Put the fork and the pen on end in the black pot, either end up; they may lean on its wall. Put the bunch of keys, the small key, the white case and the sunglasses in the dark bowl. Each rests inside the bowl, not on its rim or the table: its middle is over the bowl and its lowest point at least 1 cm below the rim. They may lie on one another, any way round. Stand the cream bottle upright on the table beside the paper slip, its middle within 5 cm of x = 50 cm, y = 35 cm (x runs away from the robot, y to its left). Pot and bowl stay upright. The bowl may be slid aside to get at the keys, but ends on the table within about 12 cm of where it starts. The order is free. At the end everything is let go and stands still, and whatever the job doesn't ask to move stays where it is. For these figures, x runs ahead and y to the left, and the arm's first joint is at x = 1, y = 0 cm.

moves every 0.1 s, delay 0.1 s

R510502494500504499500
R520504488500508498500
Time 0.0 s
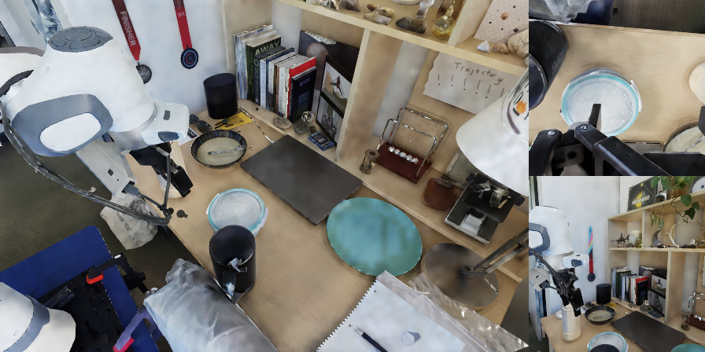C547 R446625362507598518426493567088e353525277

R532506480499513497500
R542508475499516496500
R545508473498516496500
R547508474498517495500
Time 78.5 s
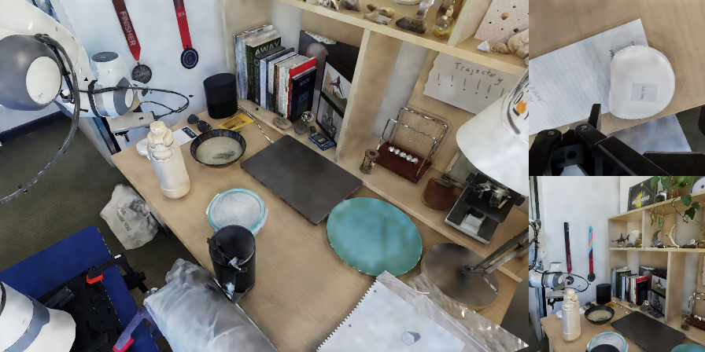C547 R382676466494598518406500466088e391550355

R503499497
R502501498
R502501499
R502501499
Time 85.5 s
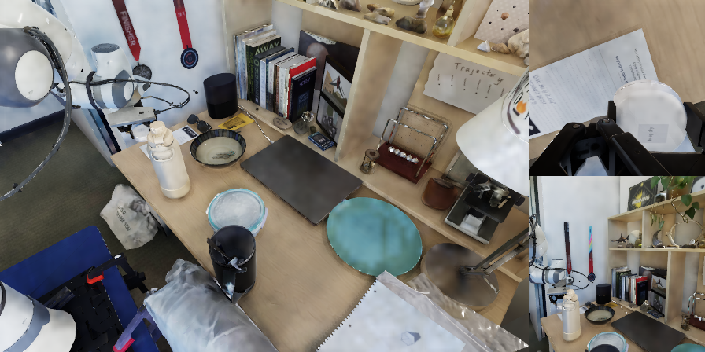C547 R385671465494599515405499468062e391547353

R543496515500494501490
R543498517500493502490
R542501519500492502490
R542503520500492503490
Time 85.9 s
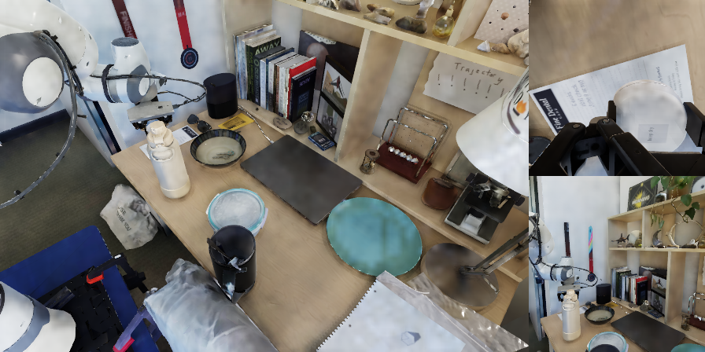C547 R399668465493599514408499462062e396548351

R544504520500492503490
R546503519501492503490
R546503518501492503490
R546502513500490503490
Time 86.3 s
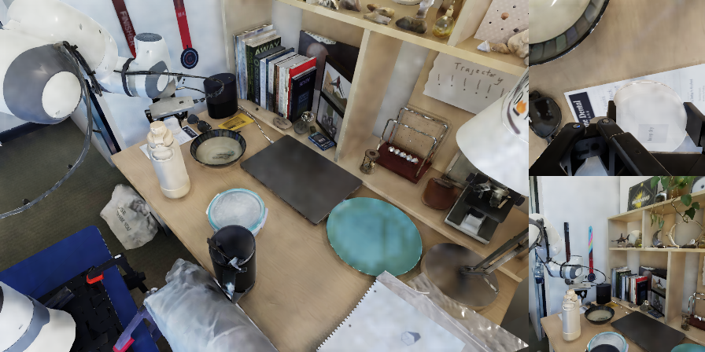C547 R413666467491599513411498454062e401552352

R546501508500489503490
R544501506500489503490
R543506498501489503490
R541511492500489504490
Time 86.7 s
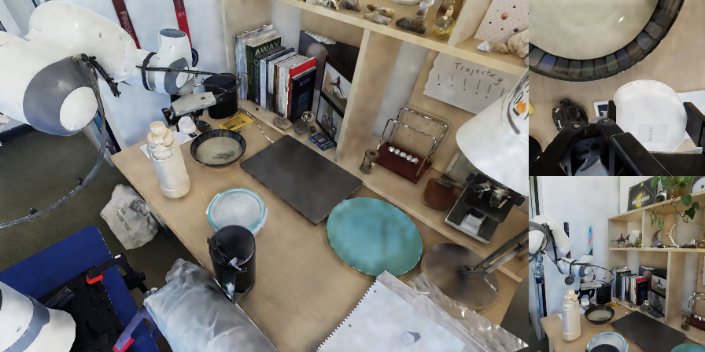C547 R427664466488599510417496444062e407555351

R538515487500489504490
R535519483500489503490
R532523480501489503490
R529524479501489503490
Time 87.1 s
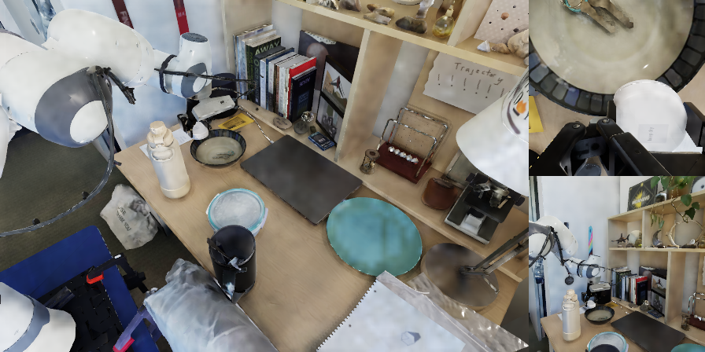C547 R438666460485599508425494434062e413557348

R524528480500491503490
R518529483500493502490
R513528488500494501490
R509525492501495501490
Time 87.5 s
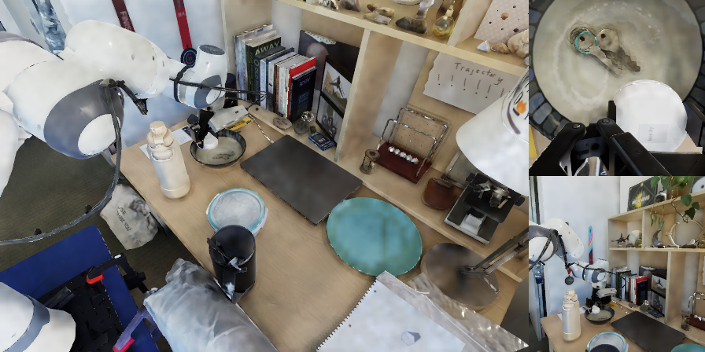C547 R446672452482598506431492428062e418559346

R507521496501497500490
R506520500
R506519503
R505519505
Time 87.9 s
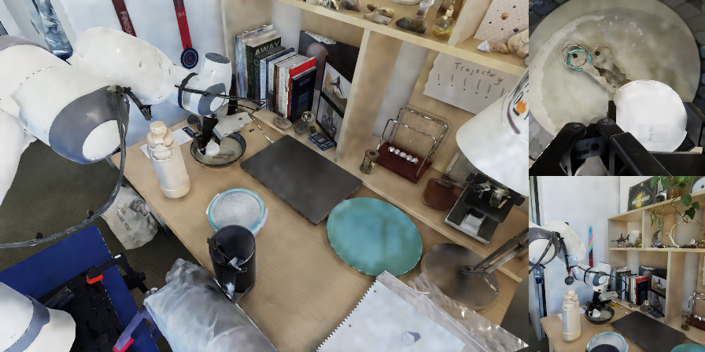C547 R447676449480598504434490425062e419560346

R506520505
R507521506
R508522506
R508519506502500498490
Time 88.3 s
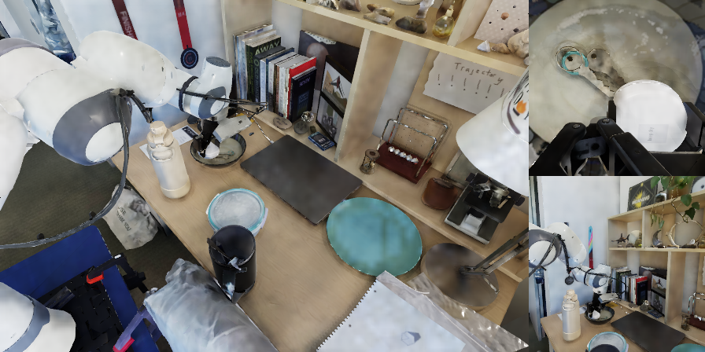C547 R447678449479598504435489425062e420561346

R509516506502500498490
R509513506502500497490
R510512507502500497514
R509511507502500497512
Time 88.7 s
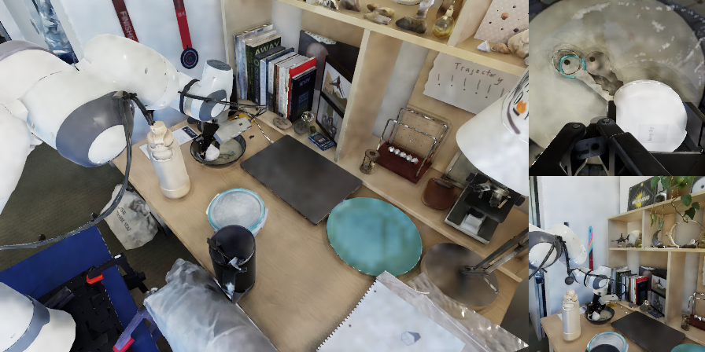C547 R447680448479598504435489425062e420562346

R509511507502500497512
R509511507502501497506
R509511507502501497500
R509511507502501497500
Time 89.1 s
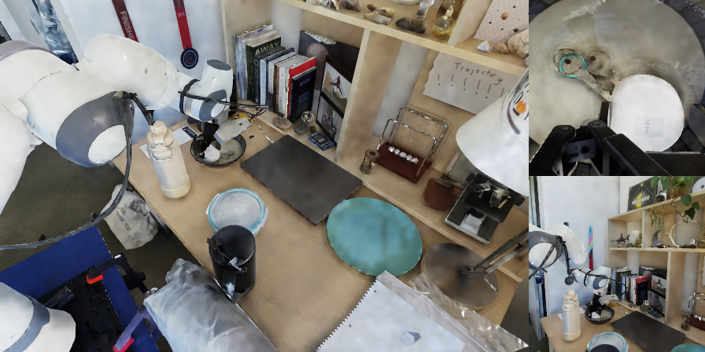C547 R447680448479598504435489425074e420562346

R509512506502501497500
R509512506502501497500
R508511505
R507510504
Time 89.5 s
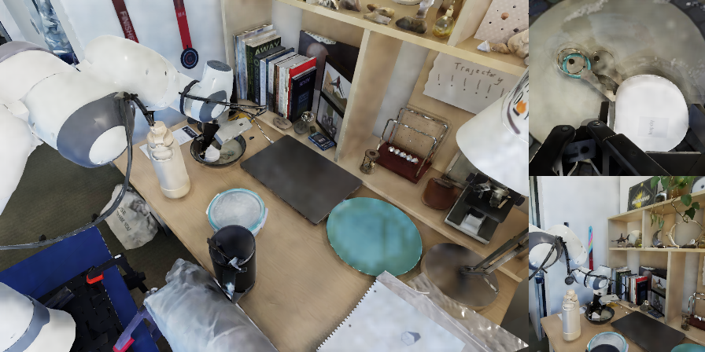C547 R447680449479598505435490425074e421562346

R507509503
R507508503
R507508503
R507508503
R507508503
R506508503
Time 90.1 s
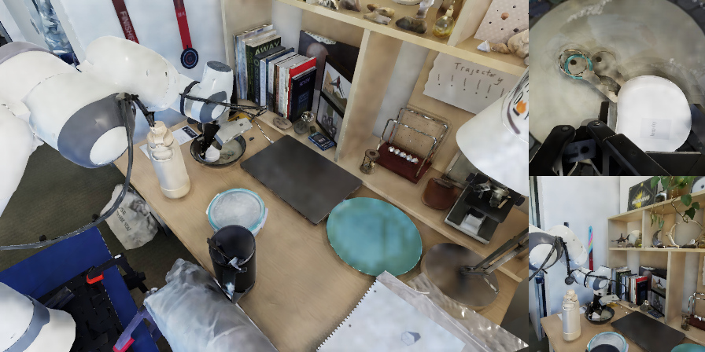C547 R448681449480598505435491425074e421563346

R504506502
R503504502
R502501503
R502500503
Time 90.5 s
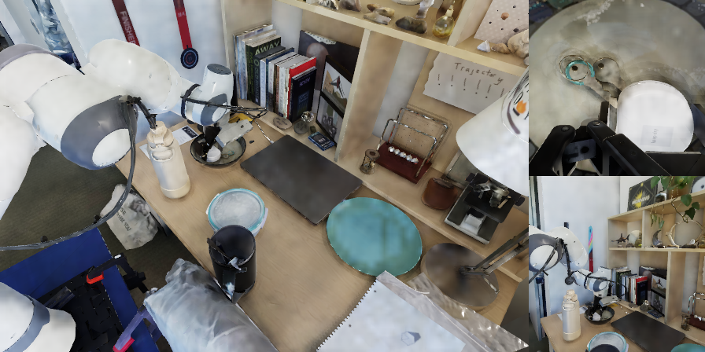C547 R448683449481598506435492424074e421564347

R502500503
R502500503
R502500502
R502500502
R502500502
R501500502
R501500502
R501500502
R501500502
R501500502
R501500502
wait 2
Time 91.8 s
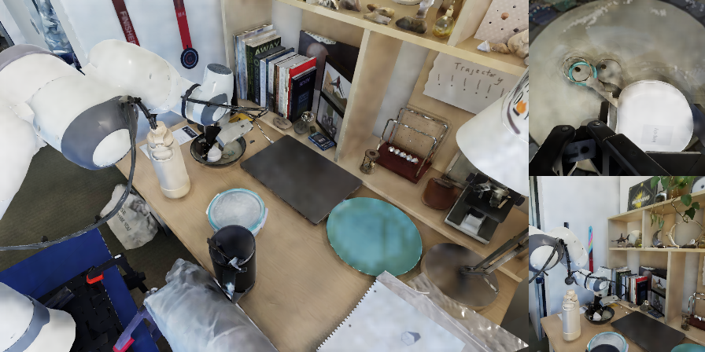C547 R449683450481598506435492425074e421564347

hold
hold
hold
hold
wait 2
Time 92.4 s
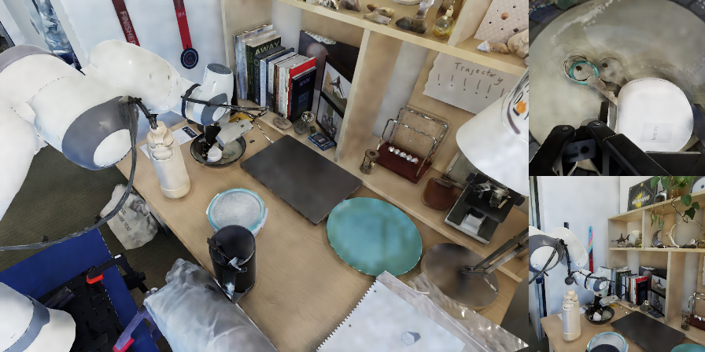C547 R449683450481598506434492425074e421564347

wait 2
R501490499
R502479500
R496469514501500499500
R490461526502500499500
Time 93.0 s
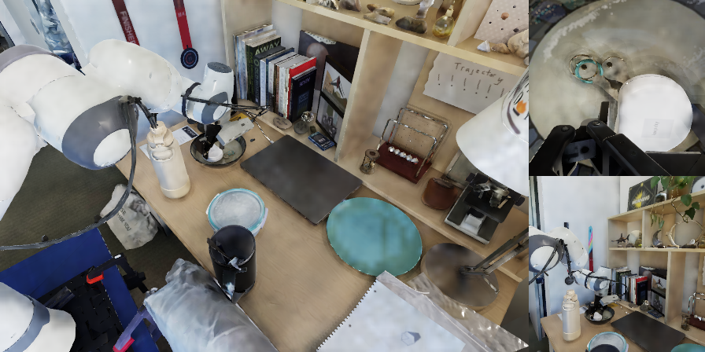C547 R450681451482598507434493425074e421564347

R481466536503501499494
R477474540503501499494
R477483539503501499500
R480489539504502499500
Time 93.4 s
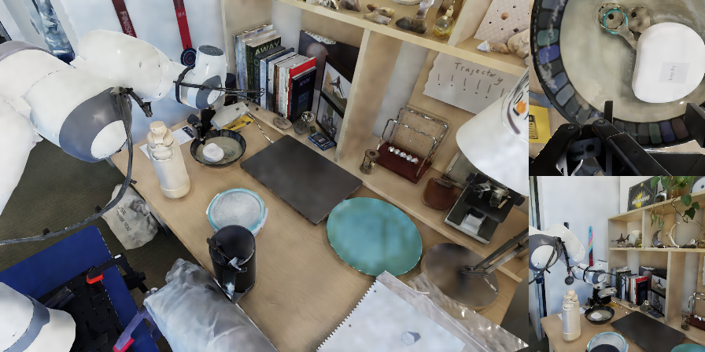C547 R445672462485598511433498425068e417564350

R483493541504502498500
R487495541505502498500
R488499544506503497500
R488502547506503497500
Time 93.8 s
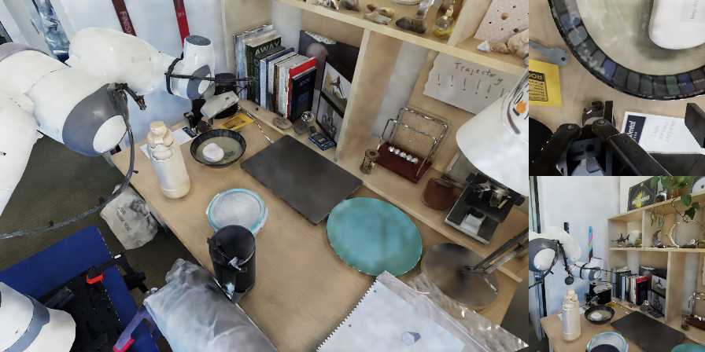C547 R438669474487598515432502426068e413566355

R488504546506503497500
R488507544506502497500
R490508540506502497500
R493509535506502498500
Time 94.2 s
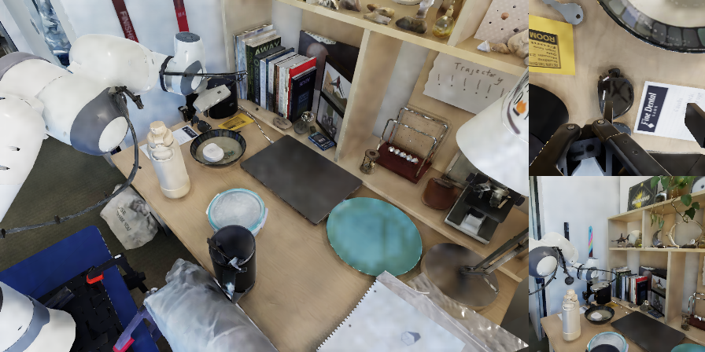C547 R432670486490597520431508428068e409572361

R497508529505502498500
R499506523504502498500
R501504519503502499500
R501503516503502499500
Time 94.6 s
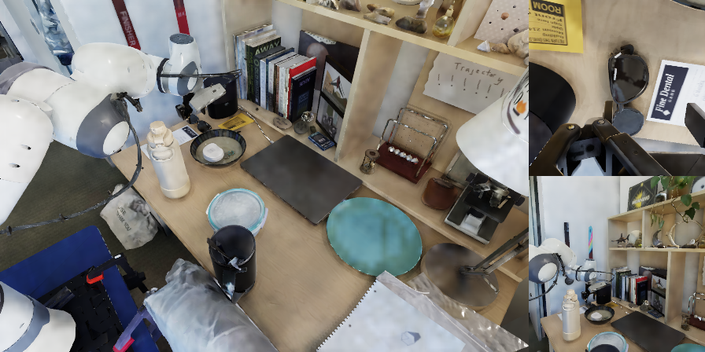C547 R429672493492597524430512429068e406578365

R501503514503501499500
R501503513503501499500
R501503512
R501503512
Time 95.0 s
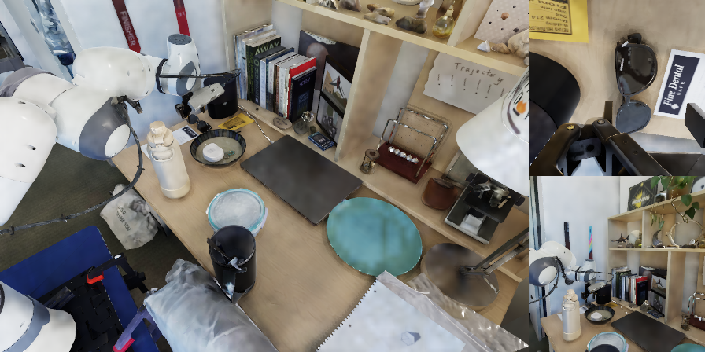C547 R427673497493596525430513430068e405581367

R502503510
R502502507
R503501504
R504501502
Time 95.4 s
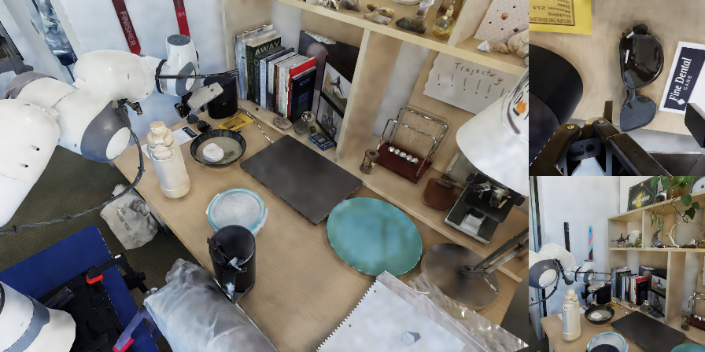C547 R427673499493596527430514430068e404583368

R504500501
R504500501
R504500501
R503501501
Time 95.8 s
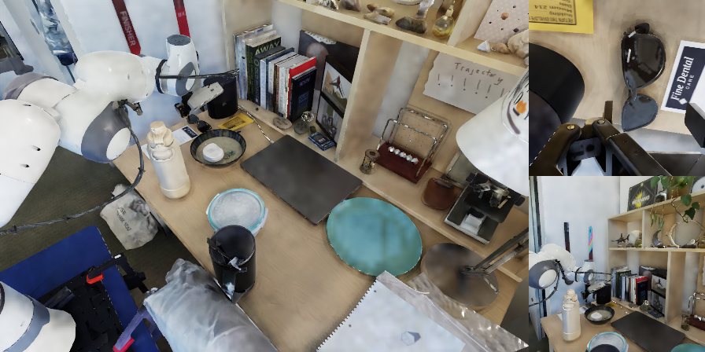C547 R427673499493596527430515430068e404584368

R503501500
R503501500
R503500500
R503500500
R503500500
R503501499
R502501499
R502501499
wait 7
R501509502501498500500
R501518504501496500500
R500526507501496500500
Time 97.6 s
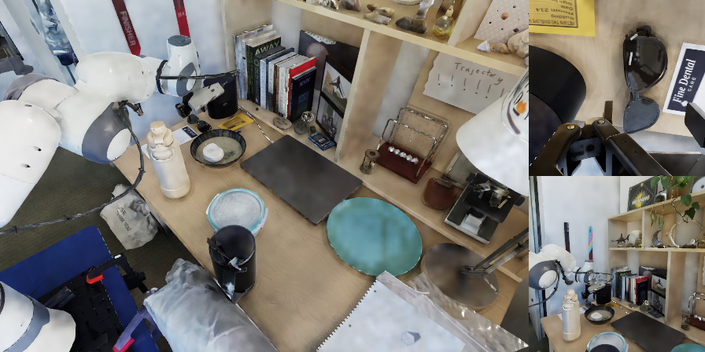C547 R428674499493596527430515430068e404585368

R500530510501495500500
R498528512502496500500
R498524512502496499500
R499515510501496499460
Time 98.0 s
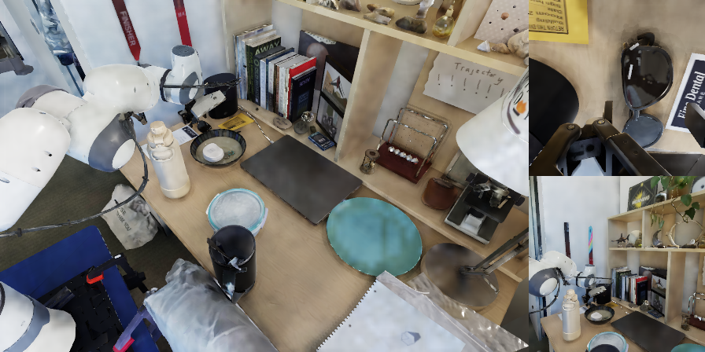C547 R427683500492596526430514430068e403592370

R500506508501497499460
R501501505501497499460
R501498502500497499460
R501498501500497499460
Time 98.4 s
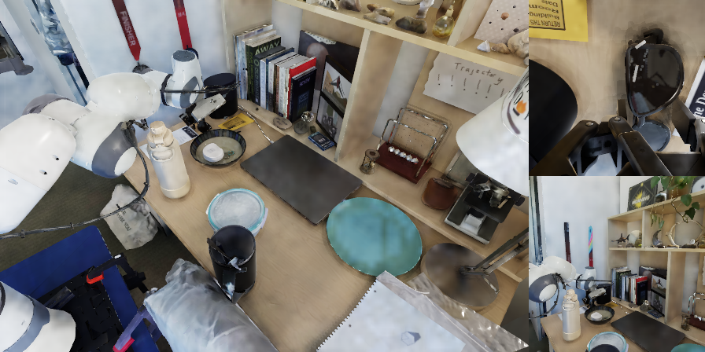C547 R427686502493596528430515430042e402597371

R500498500500497499463
R499500499499496499470
R499500499499496499471
R499500499499496500471
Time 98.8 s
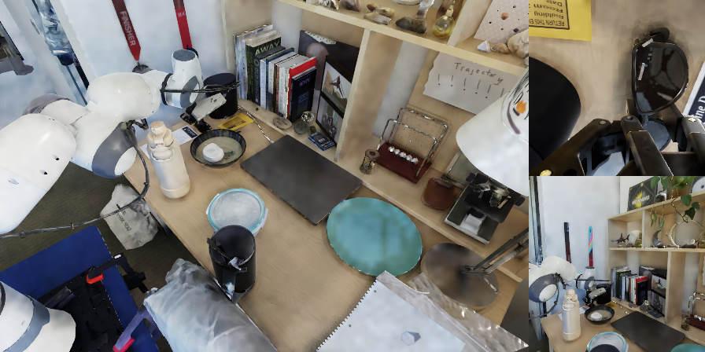C547 R427685503493596528431516430030e402597371

R499500499499497500490
R499500499499497500490
R499500499499497500490
R498500498499497500490
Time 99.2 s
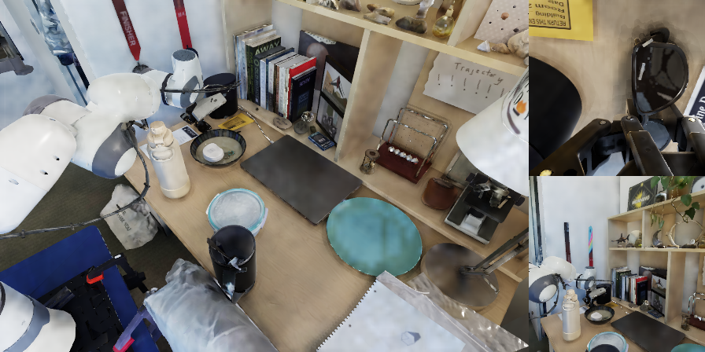C547 R428685503493596528431516430030e402597371

R499491496499497500490
R499483493499497500490
R500469489499497500490
R501456484499497500490
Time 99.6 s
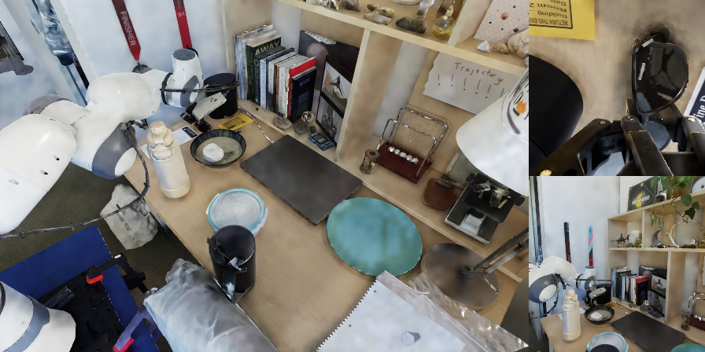C547 R428683504493596529431516430030e402595371

R500454480498497500490
R498458477498497501490
R495472478497497502490
R492485480497497502490
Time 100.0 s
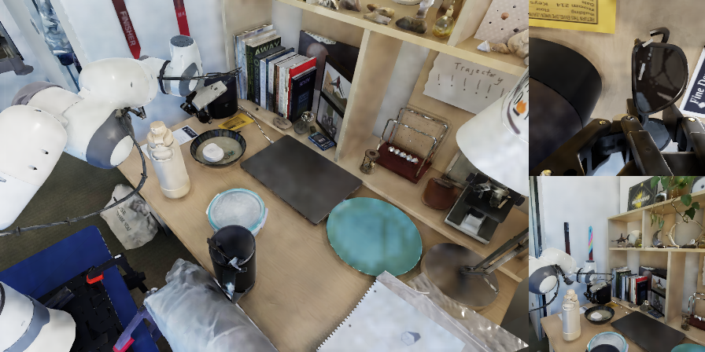C547 R431672503495595530432519430030e404588369

R490494483497498503490
R489498485498498503490
R490497487498498503490
R492495489499498503490
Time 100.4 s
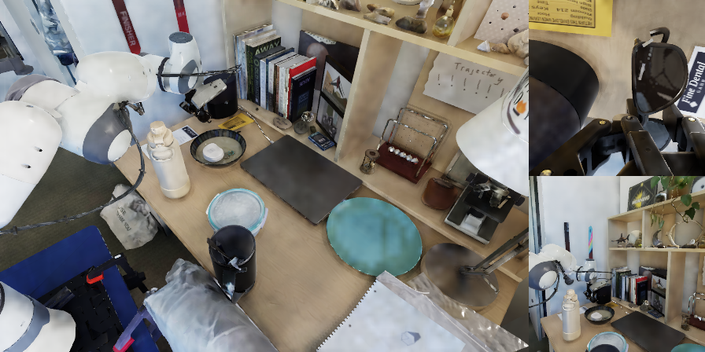C547 R430671501495596528432518429030e404585368

R493493490499498503490
R493493491499498503490
R492493491499498503490
R492493491499498503490
R492493491499498503490
R492493491499498503490
R492493491499498503490
R492495491499498502490
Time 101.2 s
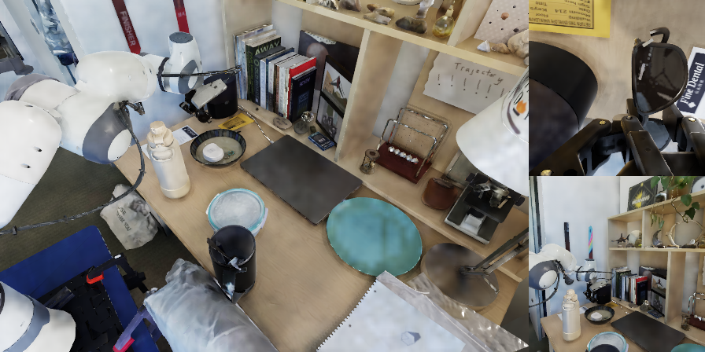C547 R430671500495596529432517429030e405584368

R492499491499498502490
R493503492
R493506494
R494507496
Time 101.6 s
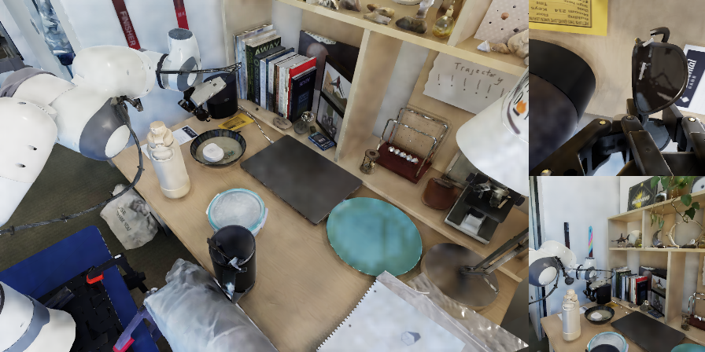C547 R430668499494596528432516429029e405581367

R495507498
R496506499
R496506499
R496506499
R496506499
R496506499
R496506499
R497505499
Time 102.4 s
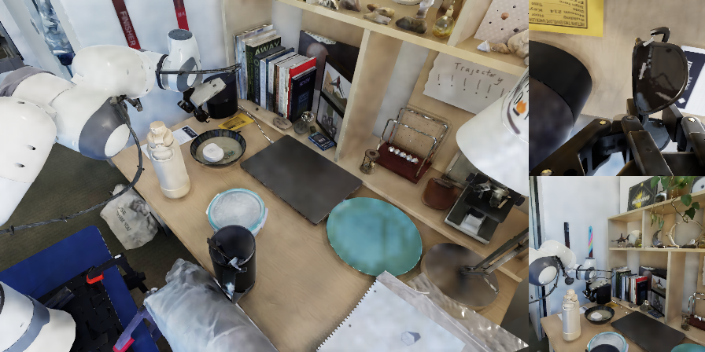C547 R429669498493596527432516428029e405580366

R498503500
R499502501
hold
R500500502
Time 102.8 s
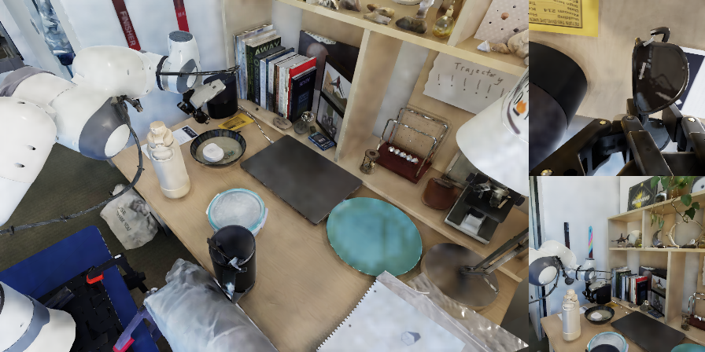C547 R428670497492596527433515428029e405580366

R500500502
R505495494499501502490
R511490487497501504490
R518487475494501506490
R522484465492501507490
R521485464493501507490
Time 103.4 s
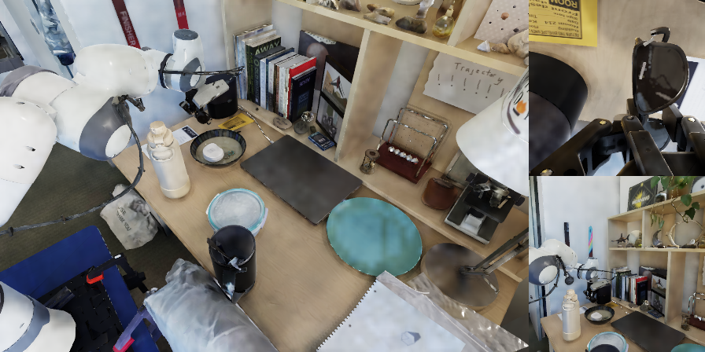C547 R432668494489596525431511428029e407579365

R520488461493501507490
R518491459493501507490
R517493459494501506490
R518495457494501506490
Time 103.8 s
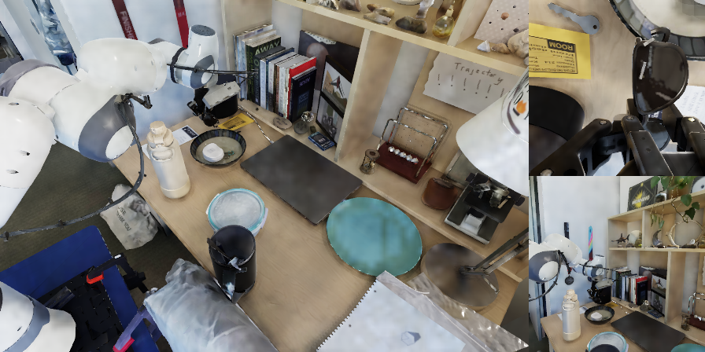C547 R441664483483597519429501429029e413574359

R519496456494500505490
R518496457494500505490
R521500458493501506490
R523504460492501508490
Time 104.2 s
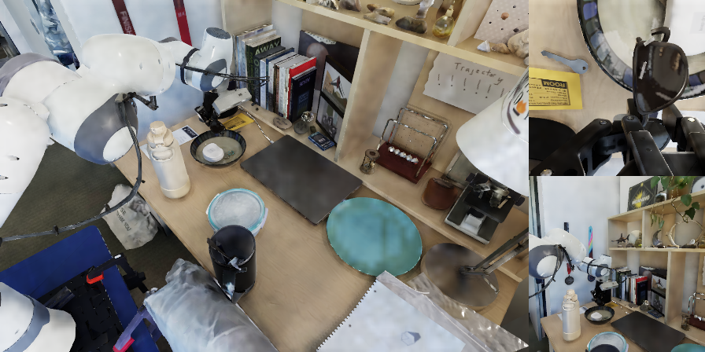C547 R448663472479597514429495430029e417570355

R523507464492501508490
R522514475493501508490
R520519487494501507490
R517522497495501505490
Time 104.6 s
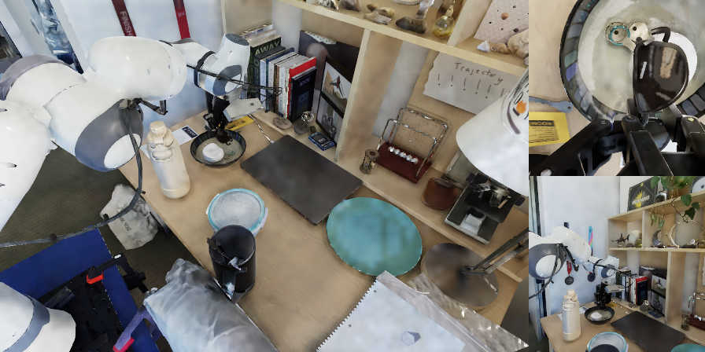C547 R455665460472596507428484432029e421570351

R515524503496501504490
R513521506497501503490
R511519508
R508517508
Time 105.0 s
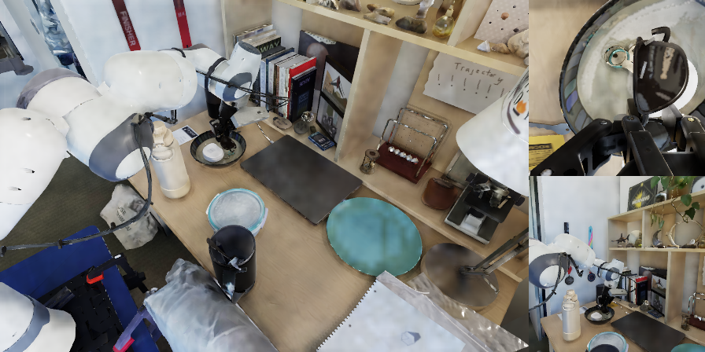C547 R458670458467594504429478434029e423576353

R506515508
R506515507
R506515506
R507515506
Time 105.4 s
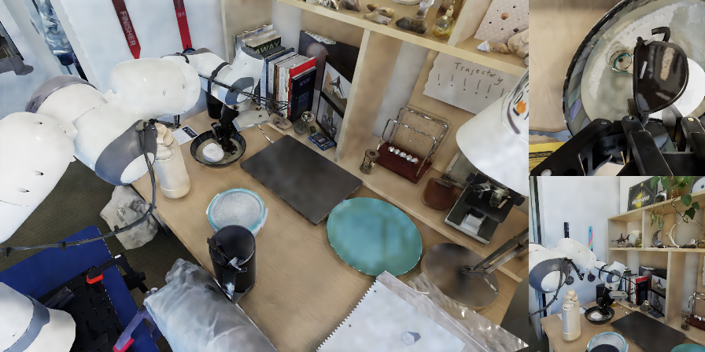C547 R458673458466594503429477434029e423580354

R507512505
R507510506
R506508506499500499514
R506506506499500499513
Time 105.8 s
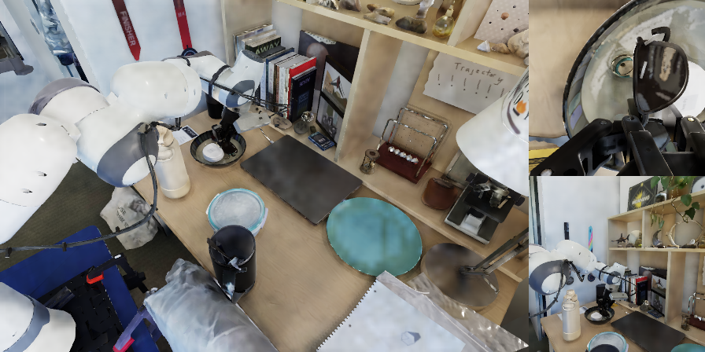C547 R458675458466594503429477434028e423581354

R506506506499500499513
R505506505499500499506
R505507505
R504507504
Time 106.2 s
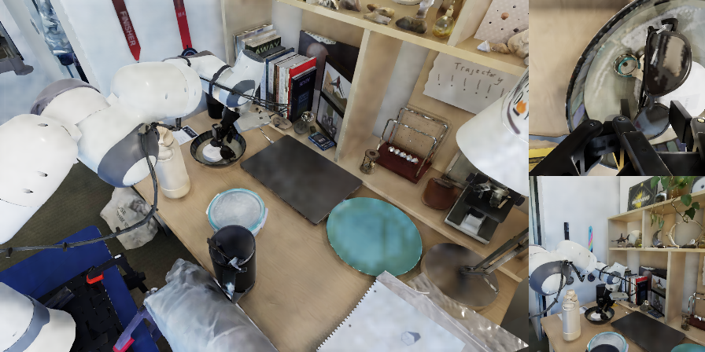C547 R459675458466594504429477434041e423582355

R504507504
R504507504
R504507504
R504507504
R505505505
R507500506
